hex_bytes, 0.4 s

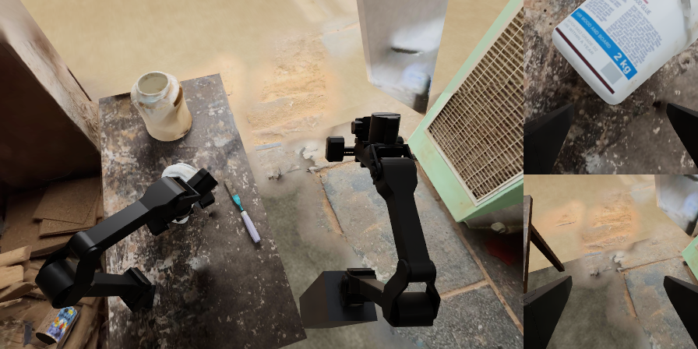R 253 661 470, -2 65 76, 100 1 2, 86. L -238 812 328, -24 93 29, 82 3 57, 86. Camera 943, 0 87 49, 100 0 0

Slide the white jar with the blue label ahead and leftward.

8008008008008008000007DD8018BB7FE7FF80C00A
